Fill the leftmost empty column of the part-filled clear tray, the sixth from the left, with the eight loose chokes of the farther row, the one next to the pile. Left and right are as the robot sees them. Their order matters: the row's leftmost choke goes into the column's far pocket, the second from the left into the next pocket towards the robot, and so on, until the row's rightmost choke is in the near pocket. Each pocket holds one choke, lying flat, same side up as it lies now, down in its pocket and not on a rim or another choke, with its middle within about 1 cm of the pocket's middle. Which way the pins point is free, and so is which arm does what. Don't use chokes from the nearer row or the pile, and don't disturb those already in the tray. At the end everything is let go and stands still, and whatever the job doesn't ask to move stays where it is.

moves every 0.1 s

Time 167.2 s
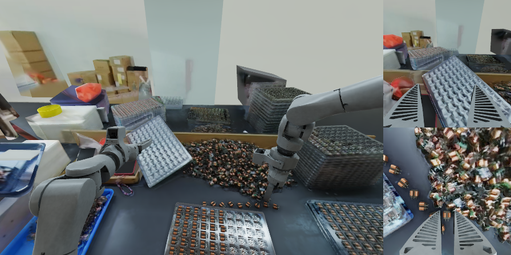C530 R582645356499600500566500575029e617516301 L441599395500534594600500500119e434603242 E500530

R499504500
R499504500
R499503500
hold
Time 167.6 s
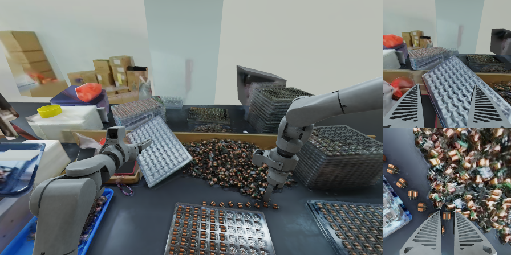C530 R582647356499600500566500575029e617517301 L441599395500534594600500500119e434603242 E500530

R499501500500501501486
R499500500500501501486
R499500499500501500493
hold
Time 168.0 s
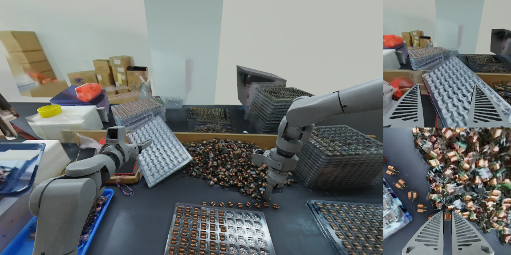C530 R582647356499600501566500575017e617517301 L441599395500534594600500500119e434603242 E500530

hold
hold
R500493499
R500485499
R498477499500499500500
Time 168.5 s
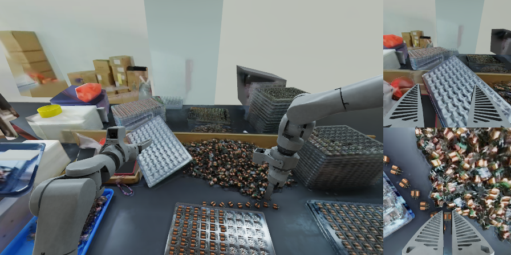C530 R581643355499600500566501575017e617515301 L441599395500534594600500500119e434603242 E500530

R496473497
R491476491500497500500
R485479486501496500500
R480486480501495500500
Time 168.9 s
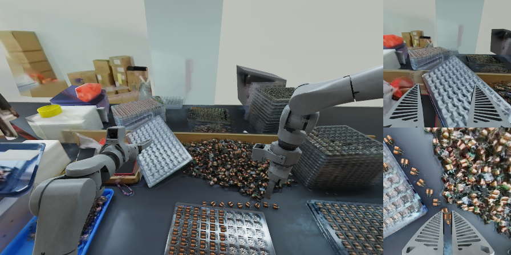C530 R576635350499600499563501578017e618511299 L441599395500534594600500500119e434603242 E500530

R478492476501494500500
R483496481500495500500
R483497481500495500500
R480498478501494500500
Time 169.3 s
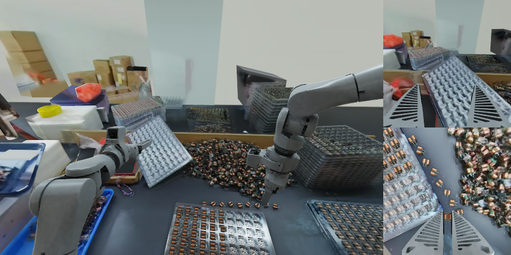C530 R568634341499600499556501583017e618509298 L441599395500534594600500500119e434603242 E500530

R478498476500493500500
R477498476500493500500e495490504
R477499476501493500500e493489505
R479499477501494500500
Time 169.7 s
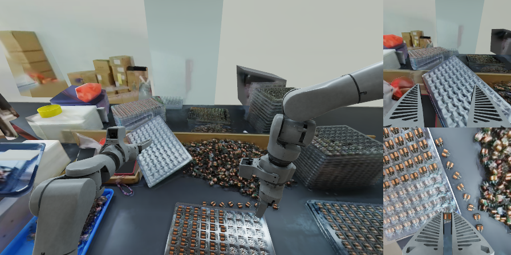C530 R559634330499600499548501588017e616507300 L441599395500534594600500500119e434603242 E500530

R478499476500494500500
R477500475500493500500
R478500476501493500500
R478500474500494500500
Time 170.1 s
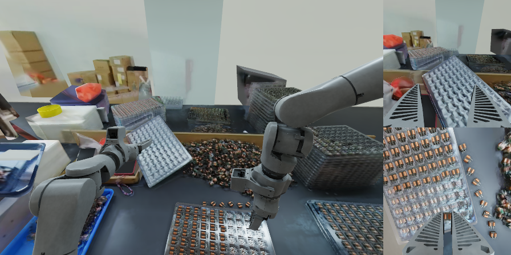C530 R550633320499600499541501591017e612505303 L441599395500534594600500500119e434603242 E500530

R476500473500493500500
R478501475500493500500
R478501474500493500500
R476501473500493500500
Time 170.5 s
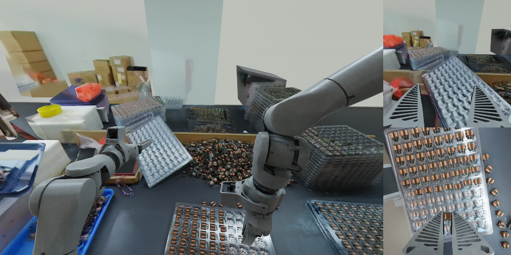C530 R541633309499600499532501595017e606503309 L441599395500534594600500500119e434603242 E500530

R478501474500494500500
R479501474500494500500e478503515
R477500473500493500500e475505516
R479501472500493500500
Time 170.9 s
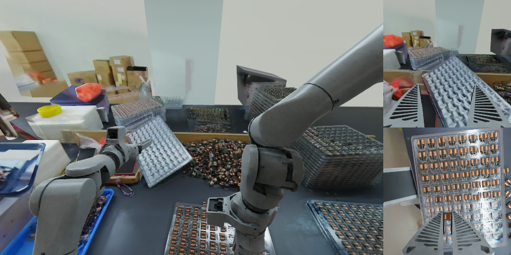C530 R531633299499600500523500597017e596504315 L441599395500534594600500500119e434603242 E500530

R481503475500494500500
R483504479500495500500
R487503483500496500500
R492502489
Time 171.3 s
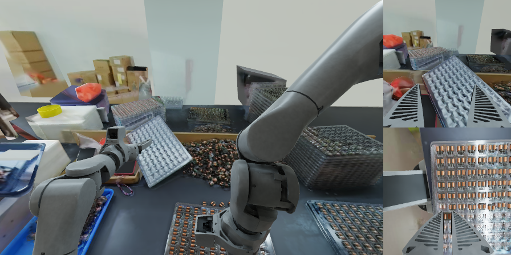C530 R525634291499600500517501599017e587505320 L441599395500534594600500500119e434603242 E500530

R493502492500498500500
R493503492500498500500
R494503493500498500500
R496504496
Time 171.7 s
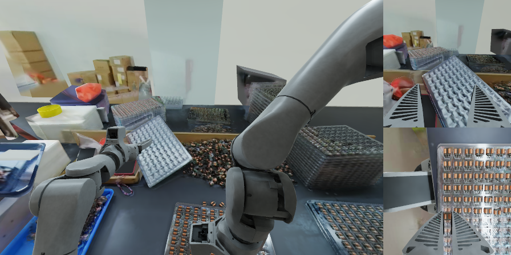C530 R523635288499600499514501599017e583506321 L441599395500534594600500500119e434603242 E500530

R498505499
R499506501
R500506502e495498501
R501506502e494497501
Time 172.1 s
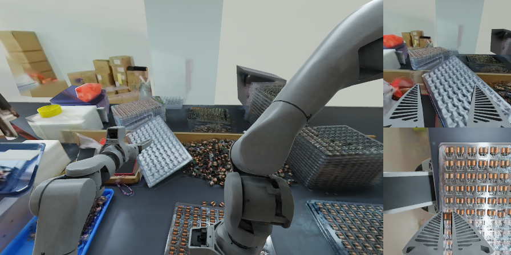C530 R522637287499600499514501599017e581507322 L441599395500534594600500500119e434603242 E500530

R500505504
R500504503
R500502502
R500501501
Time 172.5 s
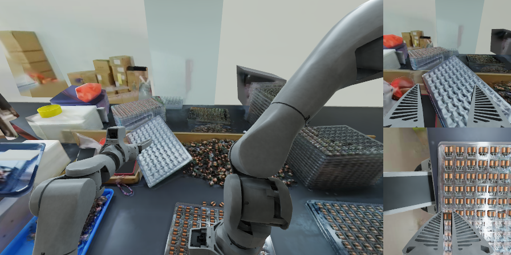C530 R522638288499600499514501599017e581507322 L441599395500534594600500500119e434603242 E500530

R500501502
R500501502
R501501502
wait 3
R500501501
hold
R500502501
R500503501
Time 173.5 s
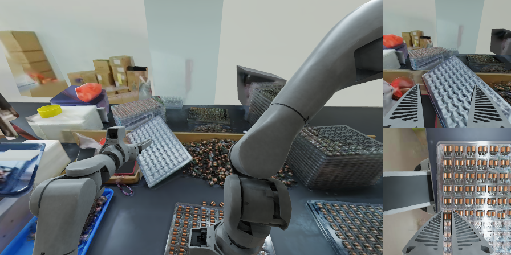C530 R522639288499600500514501599017e581507322 L441599395500534594600500500119e434603242 E500530

R499503500
R499504500
R500504500
R500503500e496497501
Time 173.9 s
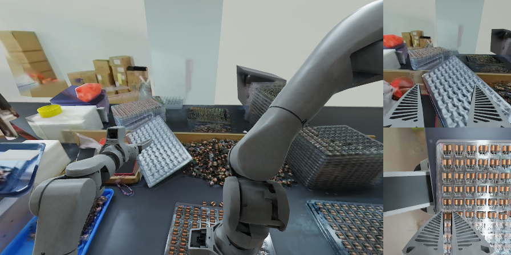C530 R522640288499600499514501599017e580508323 L441599395500534594600500500119e434603242 E500530

Re496496500
hold
hold
hold
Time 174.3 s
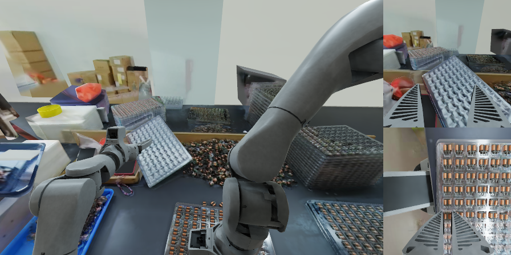C530 R522640288499600500514501599017e580507323 L441599395500534594600500500119e434603242 E500530

R500500500500500500508
R501500500500500500508
R500500500500500500505
hold
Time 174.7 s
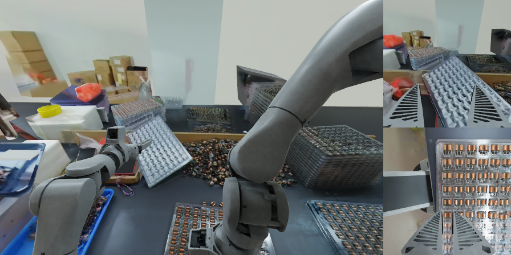C530 R522640289499600500514500599023e580507323 L441599395500534594600500500119e434603242 E500530

hold
hold
R500495499
R500490499
R500480500500500500525
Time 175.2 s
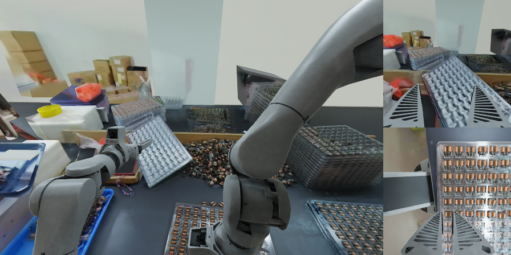C530 R522638288499600499515501599029e580505322 L441599395500534594600500500119e434603242 E500530

R501473501500500499525
R501471502500500500514
R501472502
R501479502
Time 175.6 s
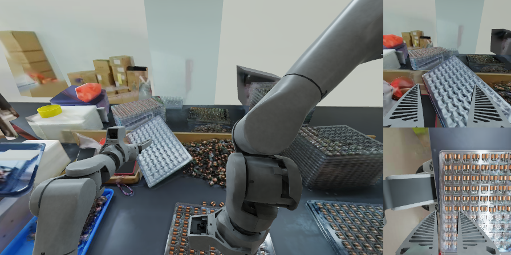C530 R522627288499600499515501599047e582496319 L441599395500534594600500500119e434603242 E500530

R501485502
R501492500
R501497500
hold
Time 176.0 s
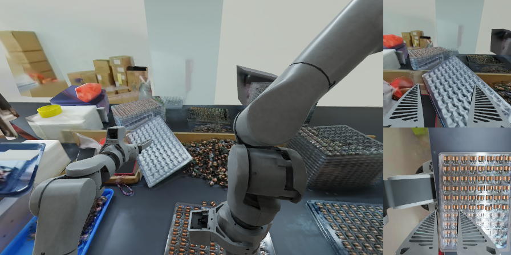C530 R522624289499600499515501599047e583494318 L441599395500534594600500500119e434603242 E500530

hold
hold
hold
hold
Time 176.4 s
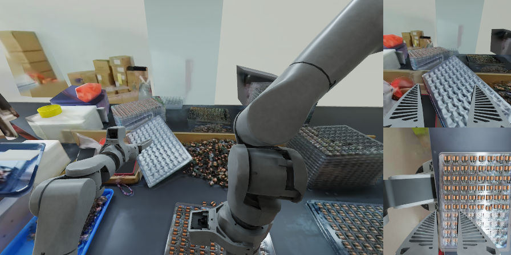C530 R522624289499600499515501599047e583494318 L441599395500534594600500500119e434603242 E500530

hold
hold
hold
hold
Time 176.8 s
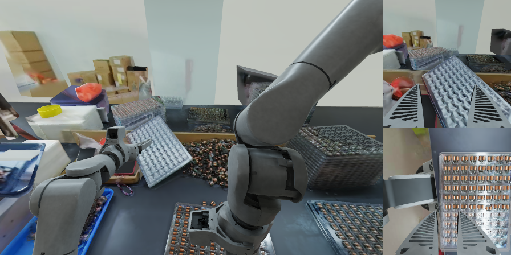C530 R522624288499600499515501599047e583494318 L441599395500534594600500500119e434603242 E500530

hold
hold
hold
hold
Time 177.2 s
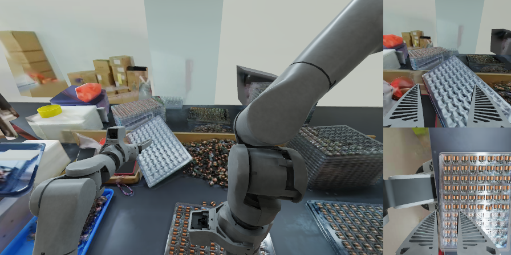C530 R522624288499600499515501599047e583494318 L441599395500534594600500500119e434603242 E500530

done
